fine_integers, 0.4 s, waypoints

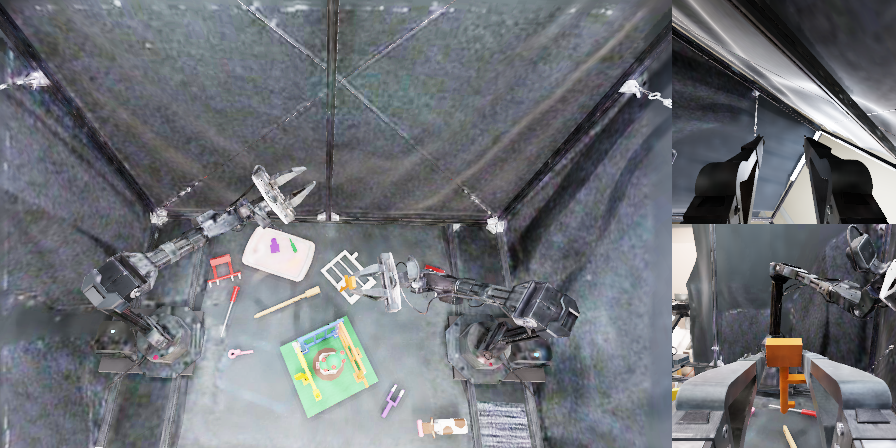R 108 -68 288, -14 95 26, 99 13 4, 27. L 329 57 433, 31 -85 43, 50 53 68, 37. Camera -197 -1 1249, 44 -2 -90, 2 -100 3
10784,-6822,28810,-9038,-10836,-12405,2744,32935,5719,43288,9752,5726,-3213,3662

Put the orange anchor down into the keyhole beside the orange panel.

7790,-8382,23341,-9598,-12072,-11062,0,32569,5152,42920,9814,5717,-3407,3726
